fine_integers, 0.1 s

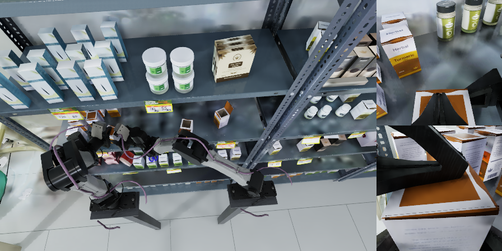R 324 331 55, 41 90 -19, 91 -41 0, 63. L 334 345 111, 87 -37 -33, -40 -92 -4, 0. Camera -190 -27 974, 51 -2 -86, -7 -100 -2
32418,33145,5492,-16787,-10855,-13928,6330,33407,34529,11115,23443,-5181,16854,0

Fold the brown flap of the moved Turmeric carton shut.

32114,32533,4180,-17033,-10999,-13749,7618,32213,34626,10280,23991,-4769,15920,0
